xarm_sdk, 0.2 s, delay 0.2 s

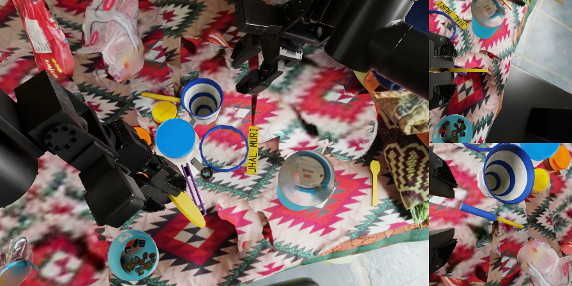R 557 -139 151, 13 51 -85, 99 -11 9, 43. L 309 44 266, -27 -39 -88, -41 87 -27, 5. Camera 158 6 865, 34 -8 -94, -23 -97 0
right.set_servo_cartesian([557.3, -139.1, 150.8, 174.3, -31.6, 86.5])
right.set_gripper_position(442)
left.set_servo_cartesian([309.5, 43.9, 265.6, -163.1, -23.2, -161.5])
left.set_gripper_position(52)

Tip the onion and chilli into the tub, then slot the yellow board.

right.set_servo_cartesian([554.3, -135.5, 123.9, 175.6, -33.9, 81.3])
right.set_gripper_position(433)
left.set_servo_cartesian([321.3, 29.6, 265.7, -168.4, -19.8, -164.8])
left.set_gripper_position(0)
